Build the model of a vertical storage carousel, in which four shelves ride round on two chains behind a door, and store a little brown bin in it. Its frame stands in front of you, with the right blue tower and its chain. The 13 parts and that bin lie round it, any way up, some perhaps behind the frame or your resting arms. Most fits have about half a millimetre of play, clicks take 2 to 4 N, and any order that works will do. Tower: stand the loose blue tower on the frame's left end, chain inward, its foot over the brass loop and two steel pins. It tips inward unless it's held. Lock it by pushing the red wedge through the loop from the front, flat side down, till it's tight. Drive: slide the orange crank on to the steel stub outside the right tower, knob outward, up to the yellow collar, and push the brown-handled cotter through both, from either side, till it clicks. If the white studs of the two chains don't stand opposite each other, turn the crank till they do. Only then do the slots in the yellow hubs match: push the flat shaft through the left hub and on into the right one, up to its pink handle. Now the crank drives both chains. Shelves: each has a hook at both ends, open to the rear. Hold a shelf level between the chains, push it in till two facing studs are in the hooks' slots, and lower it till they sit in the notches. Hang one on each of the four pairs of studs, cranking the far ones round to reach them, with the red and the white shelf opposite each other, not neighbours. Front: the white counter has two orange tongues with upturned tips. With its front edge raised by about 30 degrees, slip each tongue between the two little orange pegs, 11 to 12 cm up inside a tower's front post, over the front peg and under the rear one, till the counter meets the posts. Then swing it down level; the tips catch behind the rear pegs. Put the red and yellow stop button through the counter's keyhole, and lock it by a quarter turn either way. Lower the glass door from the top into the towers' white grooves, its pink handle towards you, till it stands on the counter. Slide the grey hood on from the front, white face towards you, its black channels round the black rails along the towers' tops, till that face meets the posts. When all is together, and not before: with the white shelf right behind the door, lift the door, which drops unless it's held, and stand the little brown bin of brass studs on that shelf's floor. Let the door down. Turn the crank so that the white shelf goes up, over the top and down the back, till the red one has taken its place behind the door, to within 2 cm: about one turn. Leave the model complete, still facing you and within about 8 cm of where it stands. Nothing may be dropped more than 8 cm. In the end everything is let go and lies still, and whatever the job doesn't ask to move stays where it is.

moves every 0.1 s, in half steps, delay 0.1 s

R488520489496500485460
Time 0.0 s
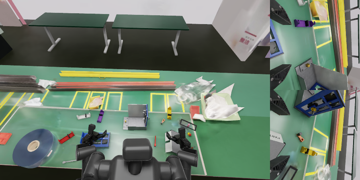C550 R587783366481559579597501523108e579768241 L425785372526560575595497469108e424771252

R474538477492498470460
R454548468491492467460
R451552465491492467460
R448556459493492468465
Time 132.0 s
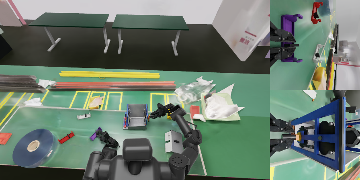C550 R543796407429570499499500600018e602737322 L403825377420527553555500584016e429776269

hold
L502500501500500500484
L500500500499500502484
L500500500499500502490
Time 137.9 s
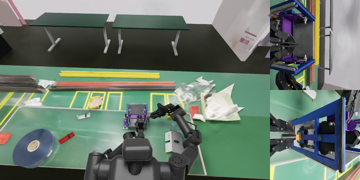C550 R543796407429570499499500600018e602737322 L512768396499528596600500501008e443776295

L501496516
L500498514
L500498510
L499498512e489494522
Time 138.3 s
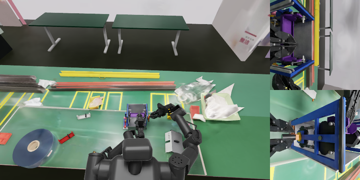C550 R543796407429570499499500600018e602737322 L512768399499528596600500501008e443775299

L501498513e488492524
L500496510
hold
hold
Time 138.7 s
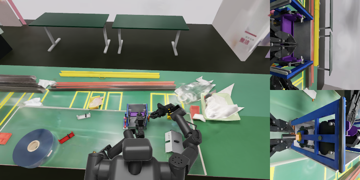C550 R543796407429570499499500600018e602737322 L512768400499528596600500501008e442774301

hold
L501500506
L500498510
L501496513
L500496510
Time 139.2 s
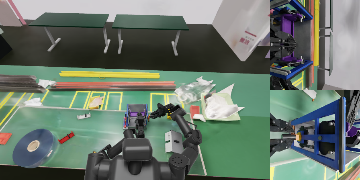C550 R543796407429570499499500600018e602737322 L512768402499528596600500501008e442774302

L500498510e491494516
L499500512e489492519
L497498515
L499500509
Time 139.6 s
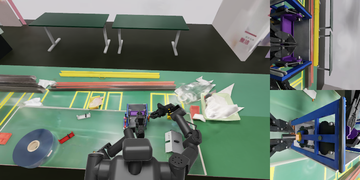C550 R543796407429570499499500600018e602737322 L512768404499528596600500501008e442773305

L501500508
L502500511
L500498514
L499496509e491492516
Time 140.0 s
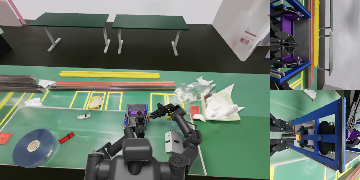C550 R543796407429570499499500600018e602737322 L512768405499528596600500501008e441773306

L499498509e490492518
L498498513
L500500514
L500500510
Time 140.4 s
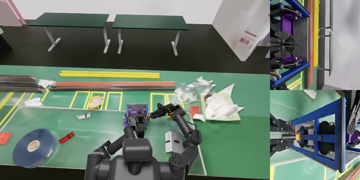C550 R543796407429570499499500600018e602737322 L512768408499528596600500501008e441772309

L499498504
L500500500
hold
hold
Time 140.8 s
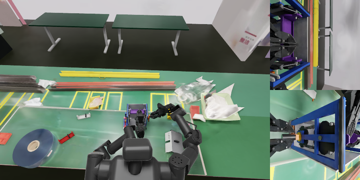C550 R543796407429570499499500600018e602737322 L512768408499528596600500501008e441771309

hold
L500504500
L500510500
L500512500
L500514500
L500510500499500502516
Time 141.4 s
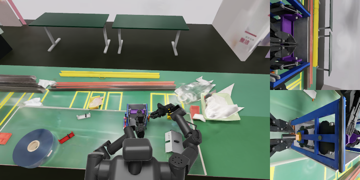C550 R543796407429570499499500600018e602737322 L512769408499527596600499501008e441771309

L500508500499500502516e493496507
L501506498499502502514e493496507
L498502499499502502506
hold
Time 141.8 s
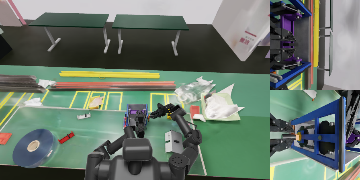C550 R543796407429570499499500600018e602737322 L513770408500528596600500501022e440771309

hold
hold
hold
hold
hold
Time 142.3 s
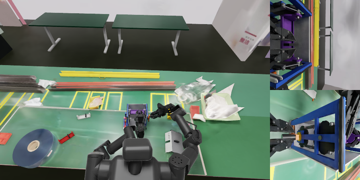C550 R543796407429570499499500600018e602737322 L512770408500529596600500500023e440771308

L501490471
L501482442
L505490457
L504492456
L500486441
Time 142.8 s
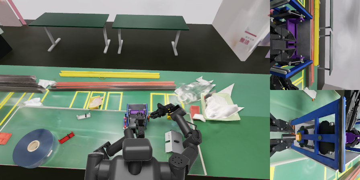C550 R543796407429570499499500600018e602737322 L512767400499528596600500501023e439773306

L505490455e510514465
L485514470490500486508e497518449
L461534468478498472508
L446540462476496471507
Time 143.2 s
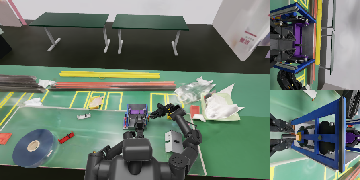C550 R543796407429570499499500600018e602737322 L509769390503535594600491501028e437775297

L443536463477496474500
L458528473483496483500
L452522481488492486500e484504447
L445526478486492485500e479502439
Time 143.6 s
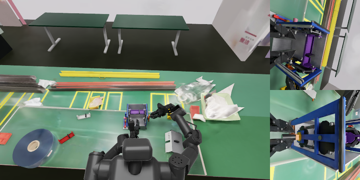C550 R543796407429570499499500600018e602737322 L500774384506546589597477506031e430776286

L434532473484490484500
L457520485491492491500
L456518489493492495500
L443520487492490494500
